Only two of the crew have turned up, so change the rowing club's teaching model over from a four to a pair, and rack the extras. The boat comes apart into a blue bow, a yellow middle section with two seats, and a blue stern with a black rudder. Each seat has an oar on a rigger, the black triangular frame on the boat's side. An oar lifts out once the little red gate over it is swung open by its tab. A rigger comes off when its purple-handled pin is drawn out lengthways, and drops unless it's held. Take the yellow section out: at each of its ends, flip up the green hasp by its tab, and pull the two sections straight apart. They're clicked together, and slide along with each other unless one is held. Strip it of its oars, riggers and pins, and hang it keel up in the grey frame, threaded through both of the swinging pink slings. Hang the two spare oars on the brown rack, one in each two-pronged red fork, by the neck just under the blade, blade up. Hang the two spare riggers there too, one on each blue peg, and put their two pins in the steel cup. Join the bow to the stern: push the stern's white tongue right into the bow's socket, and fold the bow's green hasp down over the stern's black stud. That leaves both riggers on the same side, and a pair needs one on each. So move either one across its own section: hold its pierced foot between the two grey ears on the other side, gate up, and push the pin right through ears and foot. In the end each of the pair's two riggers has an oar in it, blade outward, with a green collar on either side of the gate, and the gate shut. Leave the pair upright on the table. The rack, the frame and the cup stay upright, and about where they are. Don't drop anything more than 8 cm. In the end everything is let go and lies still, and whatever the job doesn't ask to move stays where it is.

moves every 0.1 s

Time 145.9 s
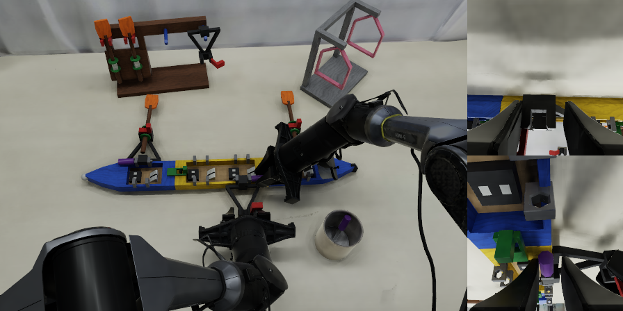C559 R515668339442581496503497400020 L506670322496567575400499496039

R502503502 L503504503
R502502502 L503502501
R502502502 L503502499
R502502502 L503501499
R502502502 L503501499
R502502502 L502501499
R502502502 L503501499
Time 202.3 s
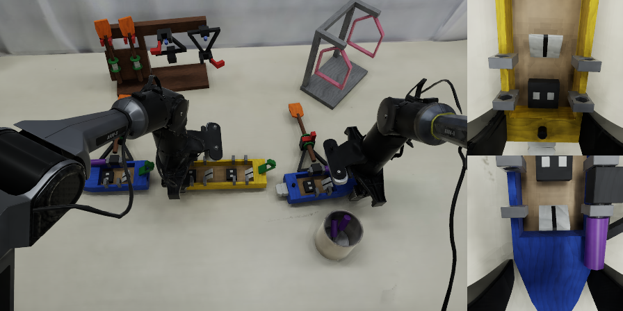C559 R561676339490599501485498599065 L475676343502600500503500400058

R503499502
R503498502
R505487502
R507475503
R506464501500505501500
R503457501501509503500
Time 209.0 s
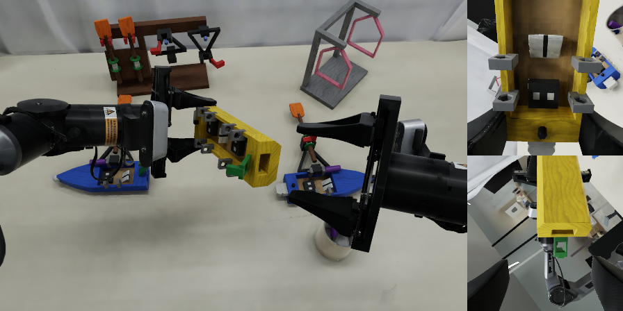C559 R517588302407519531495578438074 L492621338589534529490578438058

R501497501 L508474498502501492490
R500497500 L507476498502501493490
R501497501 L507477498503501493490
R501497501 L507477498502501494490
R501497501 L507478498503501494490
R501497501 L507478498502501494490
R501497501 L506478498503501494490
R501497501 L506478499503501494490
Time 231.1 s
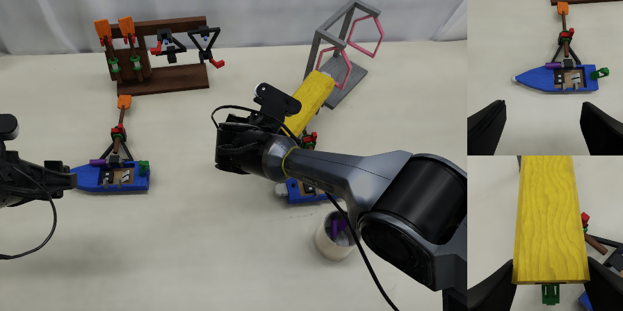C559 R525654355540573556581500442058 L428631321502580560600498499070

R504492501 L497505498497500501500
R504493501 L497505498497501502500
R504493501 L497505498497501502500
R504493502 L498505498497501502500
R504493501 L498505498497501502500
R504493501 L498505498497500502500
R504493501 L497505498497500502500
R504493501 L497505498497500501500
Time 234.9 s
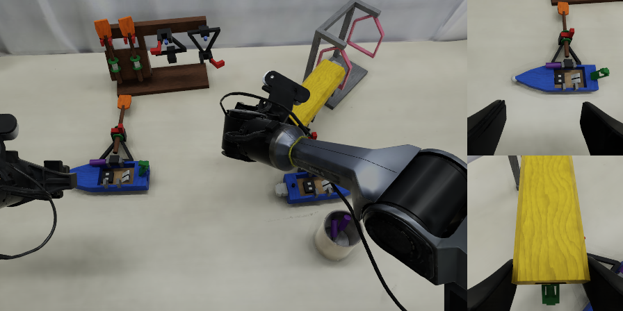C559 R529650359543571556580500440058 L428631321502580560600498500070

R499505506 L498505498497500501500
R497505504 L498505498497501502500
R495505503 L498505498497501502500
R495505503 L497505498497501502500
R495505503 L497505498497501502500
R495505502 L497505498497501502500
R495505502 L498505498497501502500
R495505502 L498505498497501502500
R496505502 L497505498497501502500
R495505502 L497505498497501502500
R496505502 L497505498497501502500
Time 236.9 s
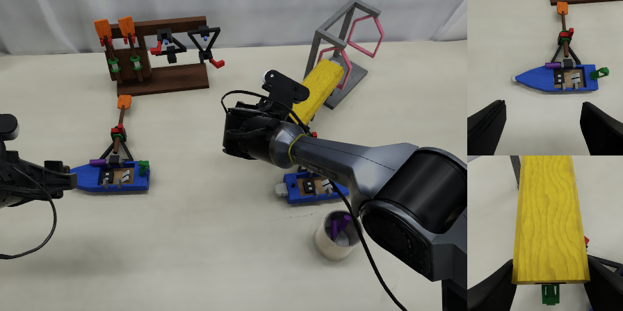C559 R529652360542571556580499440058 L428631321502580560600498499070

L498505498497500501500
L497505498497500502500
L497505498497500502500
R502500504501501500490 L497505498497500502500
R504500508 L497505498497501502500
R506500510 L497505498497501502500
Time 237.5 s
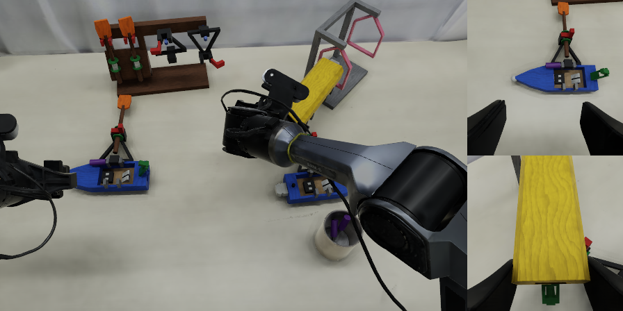C559 R529652361542571557580500440058 L428631321502580560600498500070

R507500511500502500490 L497505498497501502500
R507499511 L498505498497501502500
R507499511 L498505498497501502500
R505500506 L497505498497501502500
R505501506 L497505498497501502500
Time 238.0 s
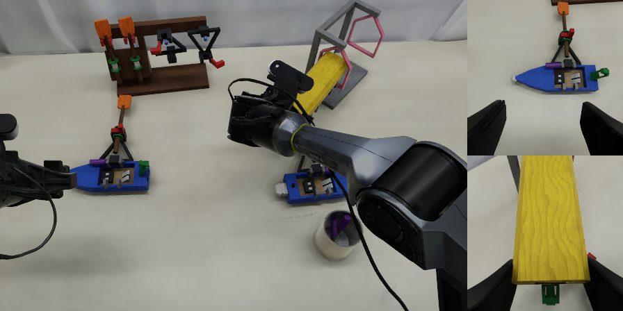C559 R531651366543570556579500439058 L428631321502580560600498500070

R504501506500501500490 L497505498497501502500
R504501506 L498505498497501502500
R505500506 L498505498497500502500
R505500507500501500490 L497505498497500502500
R505500507 L497505498497500501500
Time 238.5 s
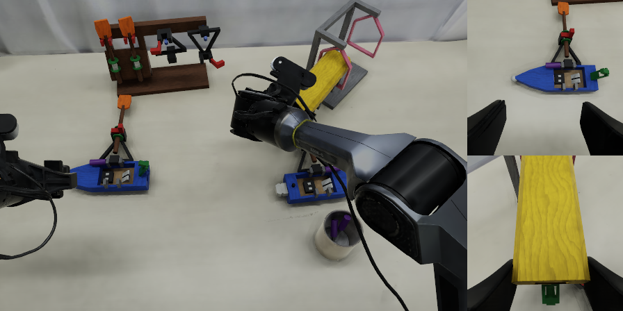C559 R533652369544570556579500438058 L428631321502580560600498500070

R503500505 L497505498497501502500
R502500502 L497505498497501502500
L498505498497501502500
L498505498497501502500
L497505498497501502500
L497505498497501502500
L497505498497501502500
L498505498497501502500
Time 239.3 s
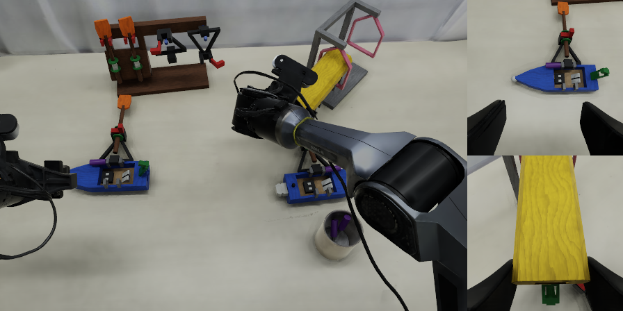C559 R534652370544570556579500438058 L428631321502580560600498499070

L498505498497501502500
L497505498497500501500
L497505498497500502500
L497505498497501502500
L497505498497501502500
L497505498497501501500
L498505498497501501500
L498505498497500501500
L498505498497500501500
L498505498497500502500
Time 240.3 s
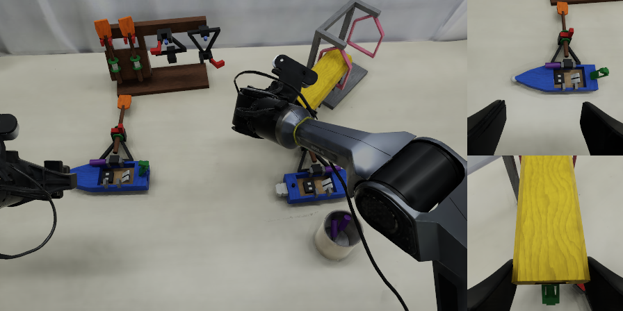C559 R534652370544570556579500438058 L428631321502580560600498499070

R502500504500501501490 L497505498497500502500
R505500508 L497505498497500501500
R507500510 L497505498497501502500
R508501511499501500490 L497505498497501502500
R508502511 L498505498497501502500
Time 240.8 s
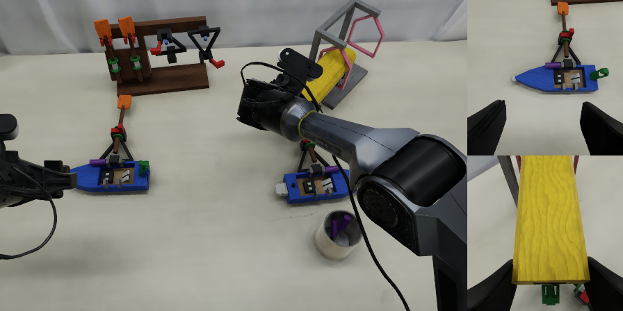C559 R536651373544571556578501437058 L428631321502580560600498499070

R507502511499501499490 L498505498497501502500
R507502510 L497505498497501502500
R507502510500502500490 L497505498497501502500
R508502510 L497505498497501502500
R508502510 L497505498497500502500
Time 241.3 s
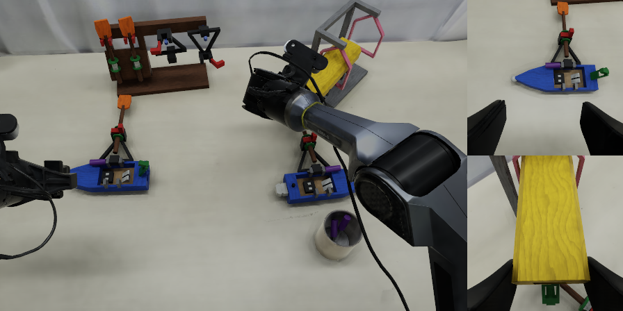C559 R539651377545571555577501436058 L428631321502580560600498499070

R509502510499502499490 L497505498497500502500
R508502511 L497505498497501502500
R508502510 L497505498497501502500
R510502509 L497505498497501502500
R510502509499502499490 L497505498497501502500
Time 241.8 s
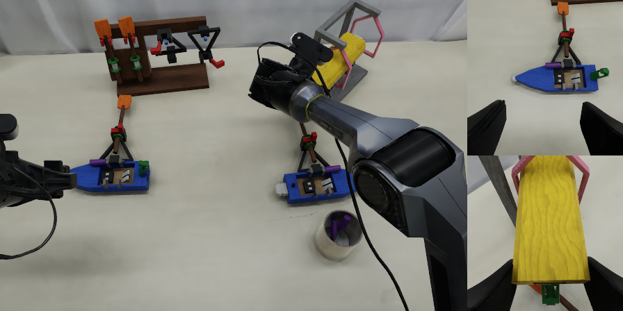C559 R542651383546571554576501435058 L428631321502580560600498499070

R510501510 L497505498497501502500
R506501506 L498505498497501502500
R506501504 L498505498497501502500
R506501504499502499490 L498505498497500501500
R507502504 L497505498497500502500
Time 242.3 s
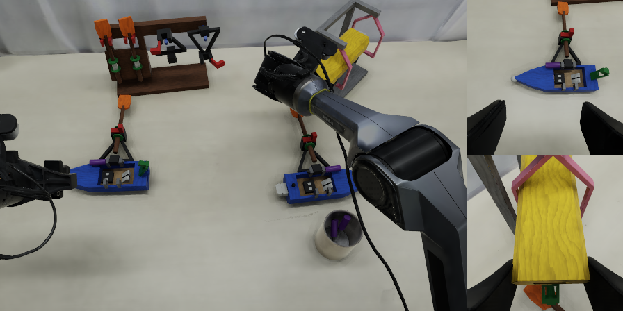C559 R544651386546571554575501434058 L428631321502580560600498499070

R508502505 L497505498497500502500
R508501505 L497505498497500502500
R508501505499502499490 L497505498497501502500
R505501503 L497505498497501502500
R503501500 L497505498497501502500
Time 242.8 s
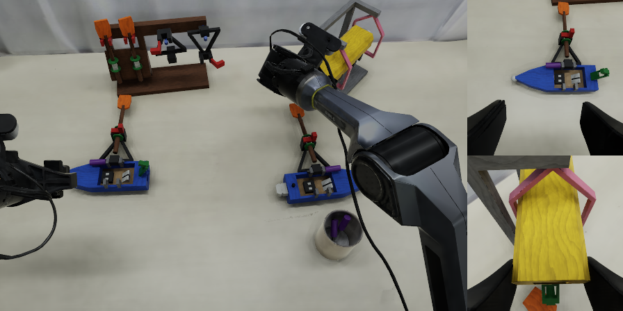C559 R547651389547571553574501433058 L428631321502580560600498500070

R502502499 L497505498497501502500
R501502498 L498505498497501502500
R501501498 L498505498497501502500
R501501498 L497505498497501502500
R501501498 L497505498497501502500
R501501498 L497505498497501502500
R501501498 L498505498497501502500
L498505498497501502500
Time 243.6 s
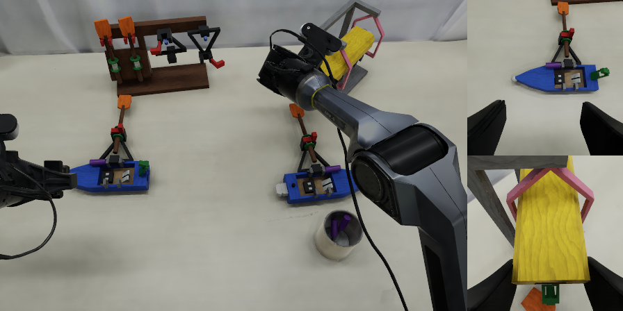C559 R547652388548571552574500433058 L428631321502580560600498499070

L497505498497500501500
L497505498497500502500
L497505498497501502500
L497505498497501502500
L497505498497501502500
L498505498497501502500
L498505498497501501500
L497505498497500501500
R504500506 L497505498497500502500
R509500511 L498505497497500501500
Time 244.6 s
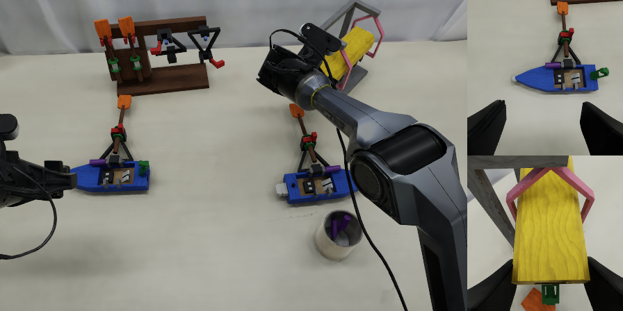C559 R547652389548571552574500433058 L428631321502580560600498499070

R514500515 L497505498497500502500
R518500516501500500490 L497505498497501502500
R518500517 L497505498497501502500
R516500517 L497505498497501502500
R510500513 L497505498497501502500
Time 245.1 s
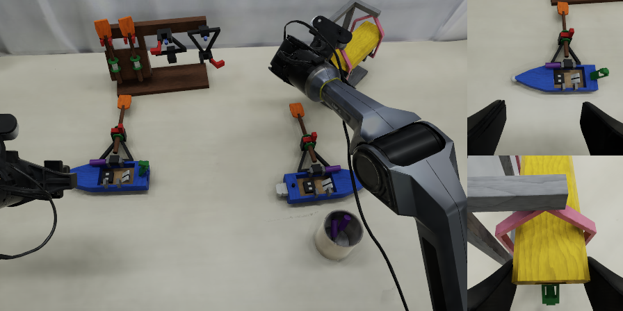C559 R554652394549570551573499432058 L428631321502580559600498499070

R504499508 L497505498497501502500
R501504504 L498504498497500502500
R500510504 L498504498
R500509503 L498504498
R500511503 L498504498
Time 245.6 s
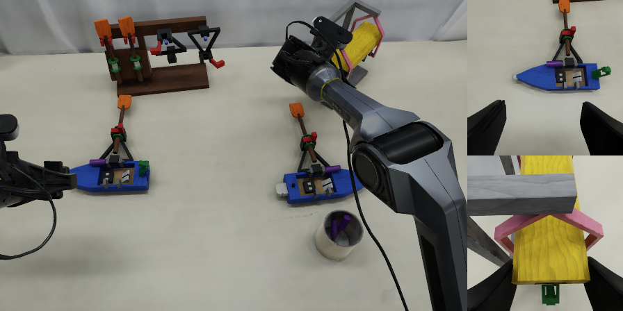C559 R554654395549571551573499432058 L428632321501581559600499500070

R501511502 L498503499
R501510503 L499503499
R501510503 L498504498
R501512502 L498504498
R501514502 L498504498
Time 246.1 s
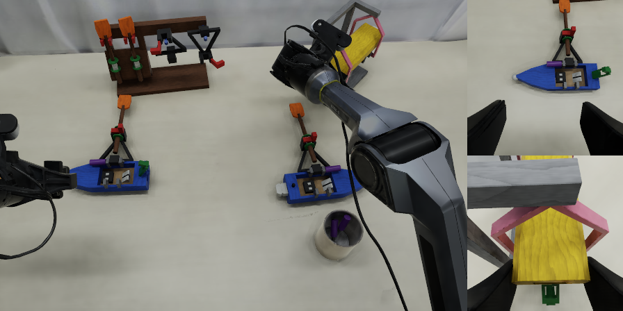C559 R554655396549570552573500432058 L428632321501581559600499500070

R501515501 L498504498
R500514500 L498504498
R500514500 L498504498
R500514499 L499503499
R500514499 L499502499
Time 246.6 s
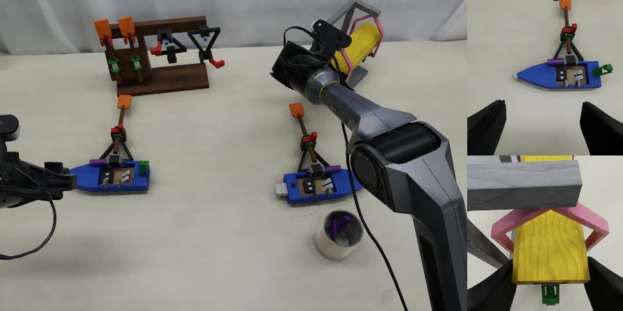C559 R554655396549569553573500432058 L427632321501582557600500499070

R500514500
R500514499
R500514499
R500514499
R500514499
R500514499
R500514499
R499513499
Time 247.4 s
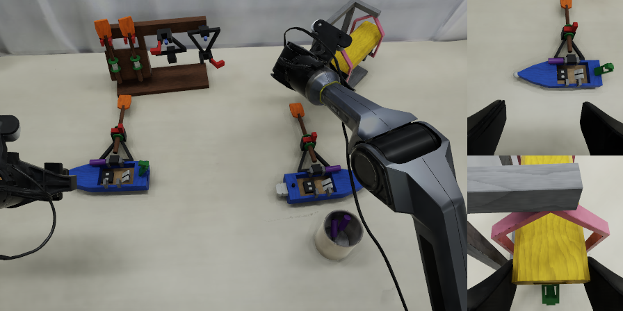C559 R555655397549568554573500432058 L427633320500582557600500499070

R499513498
R498512498
R498512498
R498512498
R498512498
R498512498
R498511498
R498511498
R498511498
R498511498
R498511498
R498511498
R498511498
R498511498
R498511498
R498511498
R498505497
R497499497
R497497497
R497494497
R498492497
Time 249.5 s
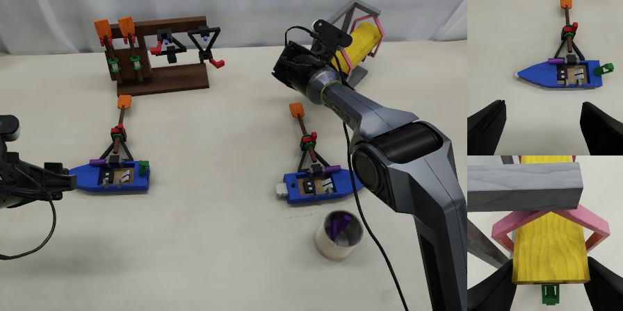C559 R555655396548569553574500433058 L427633321500582557600500499070

R498489498
R499489498
R500490499
R500490499
R500490499
R500490499
R500490499
R500490499
R500490499
R500490499
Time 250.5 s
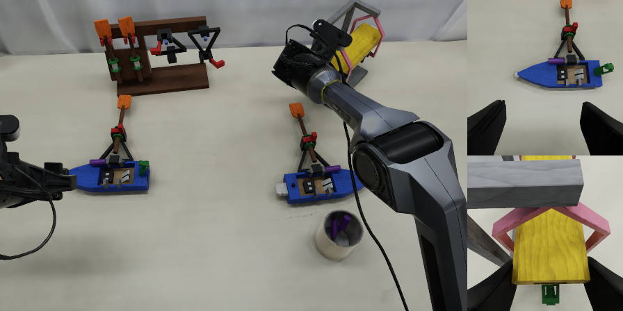C559 R554655396547571552574500433058 L427633321500582557600500499070

R500490500
R500491500
R500491501
R501491501
R501491501
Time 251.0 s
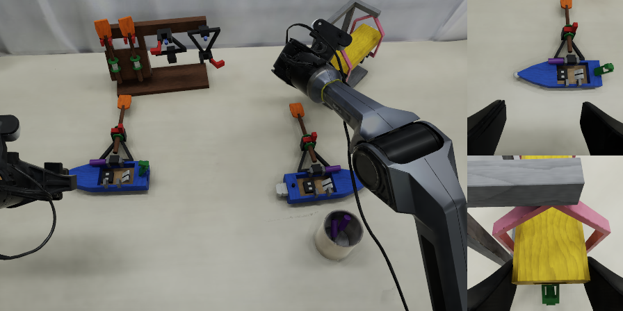C559 R554655395547571552574500433058 L427633321500582557600500499070

R501491501
R501491501
R501491501
R501492501
R501492501
R501493501
R501493502
R500494502
R500494502
R500494502
R500494502
R500494502
R500494502
R500494502
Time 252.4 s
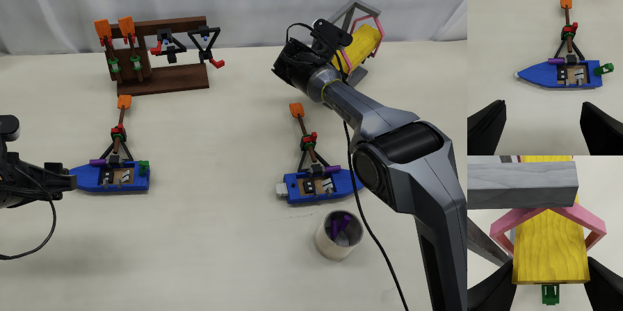C559 R554655395548571551574499432058 L427633321500582557600500499070

R500495502
R500496502
R500497501
R500498501
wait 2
R502501502
R503503504
R502503503
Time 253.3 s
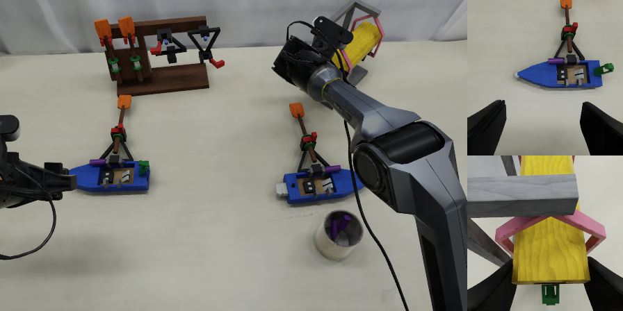C559 R554654396548571552574501432058 L427633321500582557600500499070

R501504502
R501505502
R501505501
R501510501
R501514501
R501514501
R501516500
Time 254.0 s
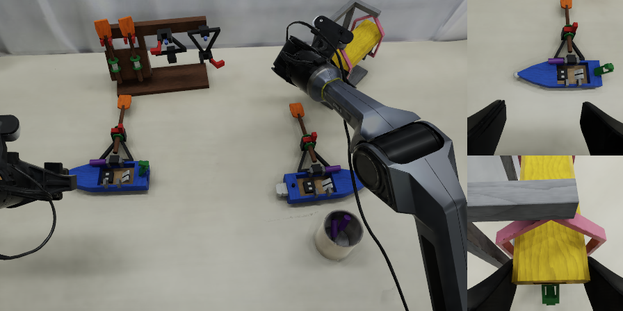C559 R554654396548570553573501432058 L427633321500582557600500499070

R501518500
R500518500
R500518500
R500519500
R500517500
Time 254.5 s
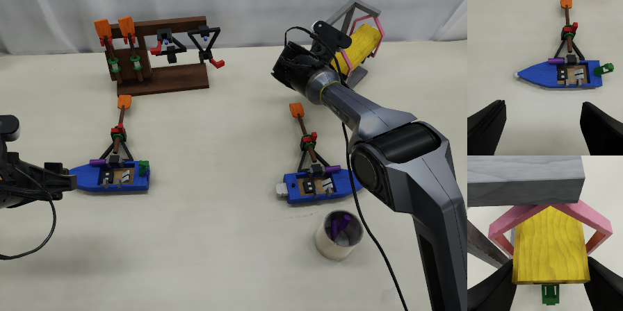C559 R554656396548570552573500432058 L427633321500582557600500499070

R500515500
R500513500
R501511500
R501511500
R500511499
R501511499
R501511499
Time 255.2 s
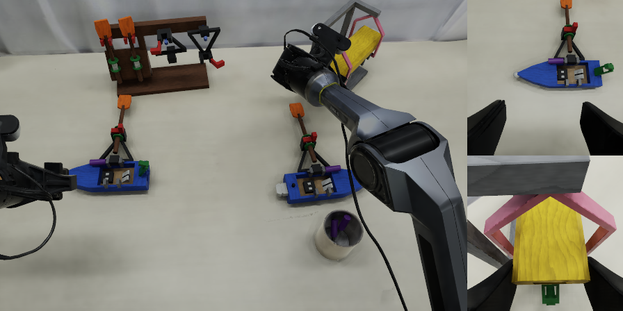C559 R554658396548570552573500432058 L427633321500582557600500499070

R500510500
R500509500
R500509500
R501509500
R500509500
R500509500
R500509500
R500509500
R500509500
R500508500
R501507500
R501504500
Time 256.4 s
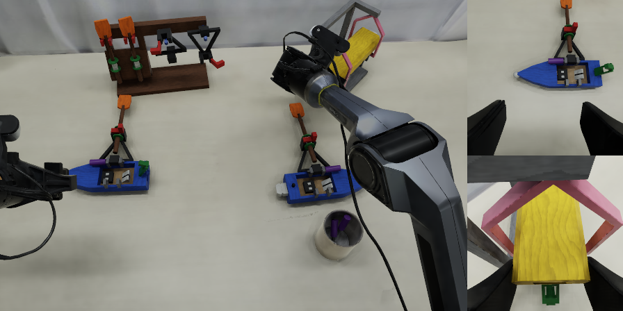C559 R554659396548570553574500432058 L427633321500582557600500499070

R501504499
R501504499
R501504499
R501504499
R501504499
R501503499
R501503499
R501503499
R501503499
R501503499499500500514
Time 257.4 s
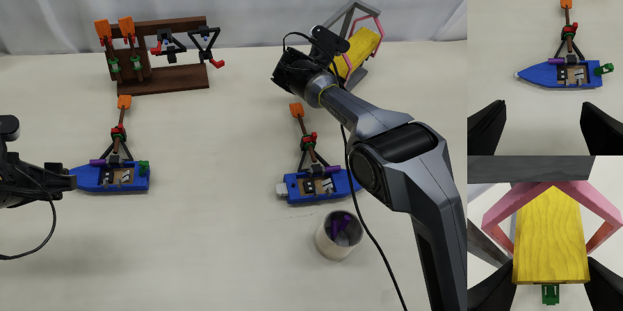C559 R554659396548570553574500432058 L427633321500582557600500499070

R501503499499500500513
R495495493499500500509 L500505503497495495500
R490486488 L499510506493489491500
R486480482499501502500 L499514508490484488500
R484476478498501503500 L499515508489481487500
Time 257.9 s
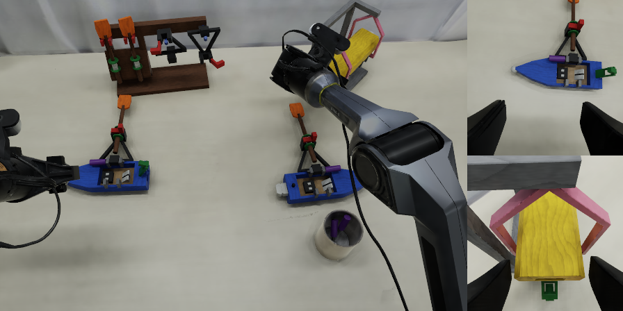C559 R553656395548570553574501433070 L427635322501585552600494507070

R492481469494504509500 L499515508490481487500
R502486463490506513500 L499515508490480487500
R507492459487507517500 L499514508490480487500
R511496458486508519500 L499514508490479487500
R512500458486508519500 L499514508489479487500
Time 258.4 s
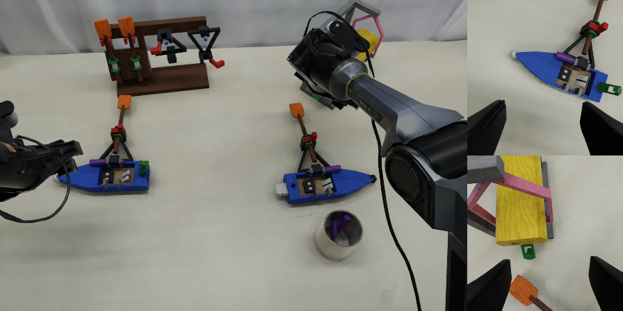C559 R553649380535584541568507427070 L427642327503592538591481538070

R510503458486508519500 L499515508489479488500
R509506459487508519500 L499515508490479488500
R507507460487509520500 L499515508490479489500
R506510462487509520500 L500514508490479489500
R505511463488510519500 L500514508490478489500
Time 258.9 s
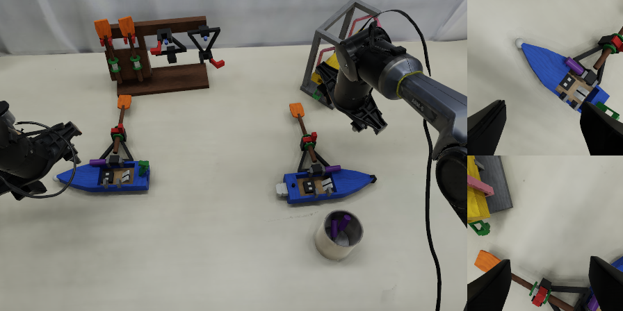C559 R558651365516596522556510418070 L426648331508596526573477564070

R504513465488510519500 L500514507490478489500
R504514467488511519500 L499514507490478490500
R503514469489511519500 L499514508489478490500
R502514471490512519500 L500515508489478490500
R501515473490512519500 L500515507489478491500
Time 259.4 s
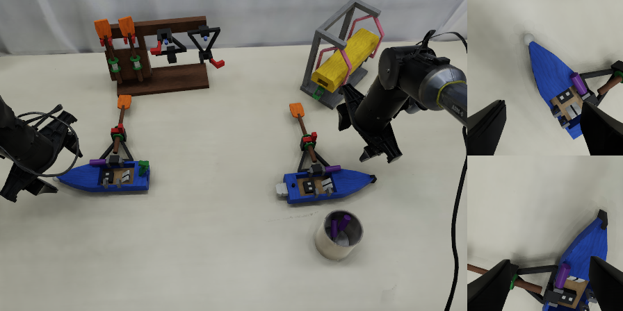C559 R562657351495600505539507408070 L425654335513598516548480586070

R500515475491513519500 L500514507490478491500
R500515477491514518500 L500514507490478491500
R499514480492513516500 L500512507490479492500
R497510486494510513500 L500509505492484494500
R497509489495509511500 L500508504493486494500
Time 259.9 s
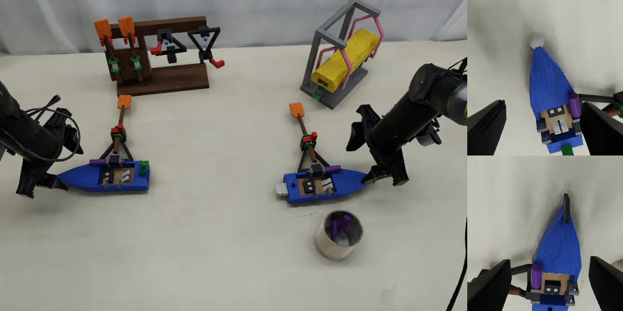C559 R564663343476597497521502402070 L425660339518598508522488597070

R497509490495508510500 L500507503494487495500
R497509491495508509500 L500507503494487495500
R497509492496507508500 L501506502495489496500
R496507495497504506500 L501506502495490496500
R496505497498502504500 L501506502494489495500
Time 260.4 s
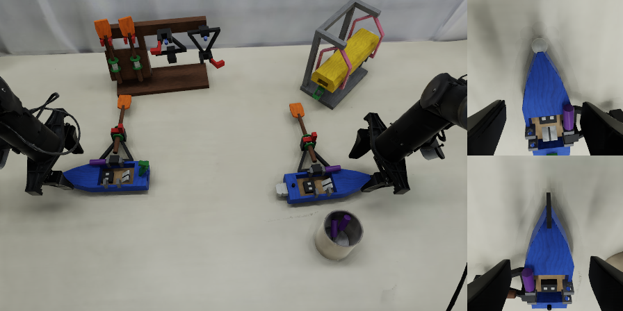C559 R564665340468595495513500401070 L425663341521598505507494600070

R496503499499501503500 L500506502494489495500
R496503499499501503500 L500506502494489495500
R496503499499501503500 L501503501496492497500
R496503499498501502500 L501501499498495498500
R496502499 L501499498499497498500
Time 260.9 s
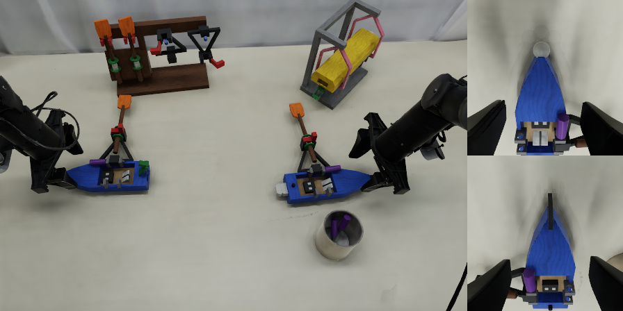C559 R565665340468595496513500401070 L424665342524597502497499600070

R496502499498501502500 L501499498
R496502499 L501499498
R496502499 L501499498
R496502499 L501499498
R496502499 L501499498
R496502499 L501500498
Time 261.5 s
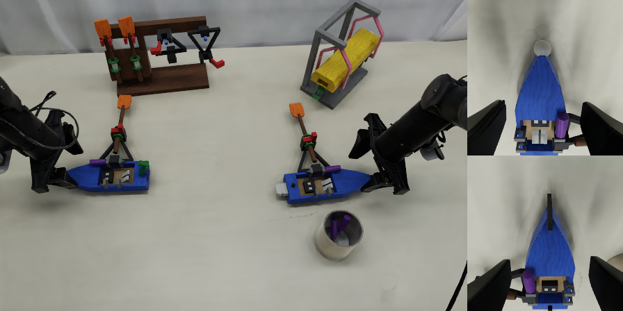C559 R565665340468595496513500401070 L424665342525597502495499600070

R496501499
R496500499
R497500499
R498500499
hold
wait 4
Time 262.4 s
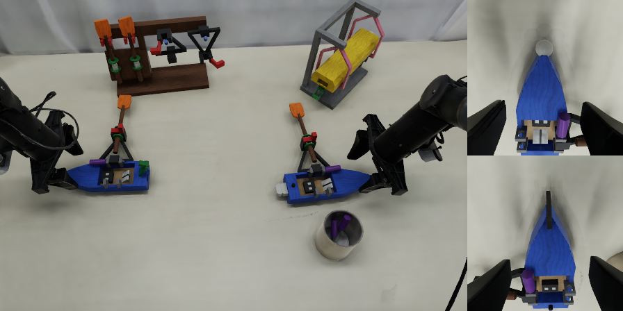C559 R564666340466594495512499401070 L425665342525597502495499600070

hold
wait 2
R497507500 L502507500
R494513500 L504514500
R493517500 L504518502
R495515500 L503516503
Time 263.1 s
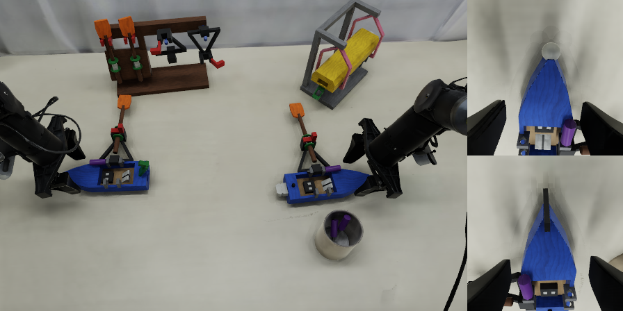C559 R562668340466594494512497401070 L425667341526597501494501600070

R496513500 L504514503
R497511500 L504512503
R497511501 L504512503
R497511501 L504512503
R498511501 L504511503
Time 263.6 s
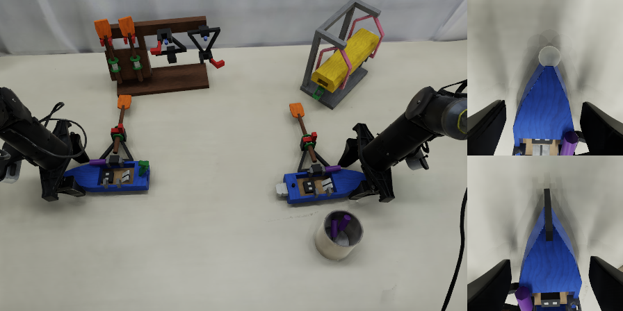C559 R560673340466594494511498401070 L426672342526597501493500600070

R498510500 L504512502
R498508500 L503509502
R499505500 L502507502
R500503500 L501504502
R501503500 L501503502
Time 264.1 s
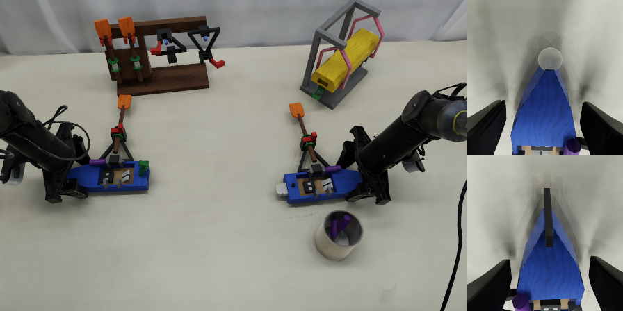C559 R560674339466594494511498401070 L427674342526597502493500600070

R501503500 L501503502
R501502501502500500474 L501503502500501501473
R501502501502500500474 L501503502500501501473
R501502501501499500486 L501502502500501501485
R501502500501499499490 L501502502500501501492
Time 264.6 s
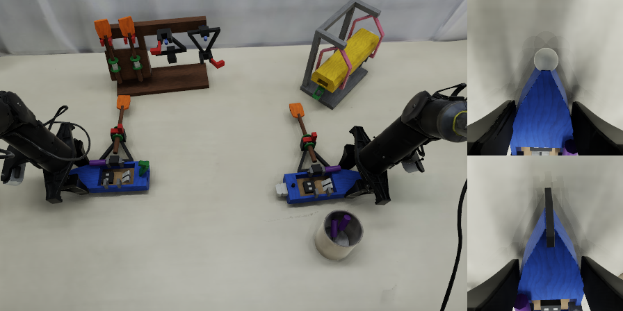C559 R559675339465594494511498401054 L427674342526597501494500600052

R501502500501499499490 L501502502500501501492
R501502500501500499490 L501502502500501501492
R502502500 L501502502
R502502501 L501502502
R502502500 L501502502
R502502500 L500502501
R502502501
R501502500
R501502500
R502502500
R502502500
R502502500
R502502500
R502502500
R501502500
R501502500
R500491500501499500490
R498481500
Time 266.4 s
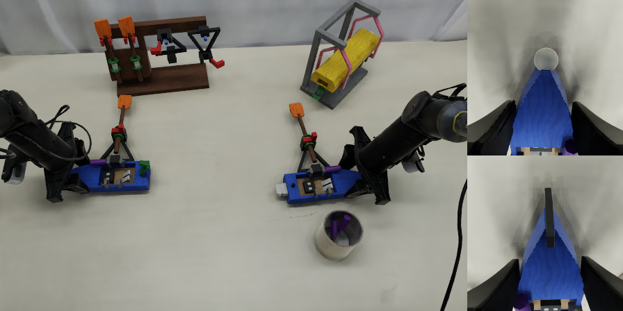C559 R560674339466594494512498401054 L427674342525597501494500600052

R484480497501494500490 L500491499
R469479494501489500490 L499481497
R470483495501490501490 L499482497
R467486495501490501490 L494482487
R464489496501489501490 L488482479501499499490
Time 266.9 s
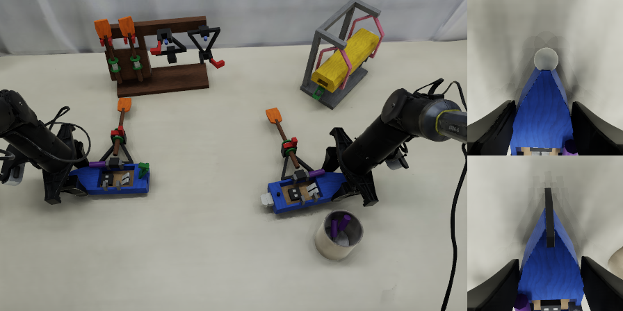C559 R550672336467594490524498403054 L427673339524597499495503600052

R459489496502488501490 L485483472
R456489495502489501490 L481485467501497499490
R456490494501491500490 L480486465502496499490
R457491495500493500490 L479487465502495499490
R469492498500495500490 L484488476503496499490
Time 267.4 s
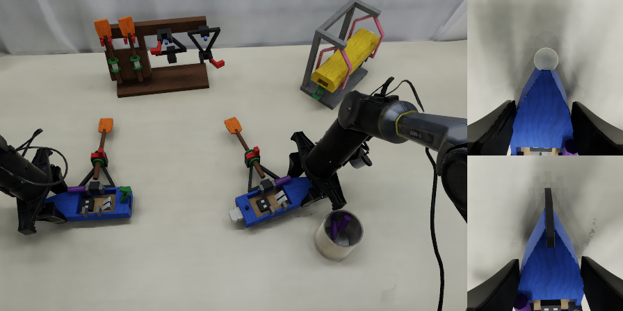C559 R533671333469594486537498407054 L420672324525597497491506599052

R469493498 L485489477503495500490
R466492496 L484490473504494500490
R461492496499499499490 L481490467504492500490
R468492498 L485491476503494499490
R467492498 L486491476504492500490
